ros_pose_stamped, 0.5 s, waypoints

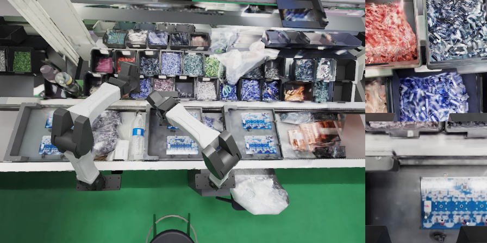R 271 -44 179, 27 -1 -96, 0 -100 1, 24. L 472 127 163, 61 -5 -79, -6 -100 2, 13. Camera 36 -67 956, 31 -6 -95, -1 -100 6
right_pose: {position: {x: 0.2710, y: -0.0444, z: 0.1791}, orientation: {x: 0.990, y: -0.001, z: 0.138, w: 0.006}}
right_gripper: {position: 0.0243}
left_pose: {position: {x: 0.4724, y: 0.1275, z: 0.1629}, orientation: {x: 0.946, y: -0.026, z: 0.322, w: 0.017}}
left_gripper: {position: 0.0134}

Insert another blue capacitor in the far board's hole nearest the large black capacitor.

right_pose: {position: {x: 0.2709, y: -0.0446, z: 0.1789}, orientation: {x: 0.990, y: -0.001, z: 0.138, w: 0.007}}
right_gripper: {position: 0.0240}
left_pose: {position: {x: 0.4821, y: 0.1235, z: 0.1576}, orientation: {x: 0.944, y: -0.002, z: 0.330, w: 0.006}}
left_gripper: {position: 0.0135}
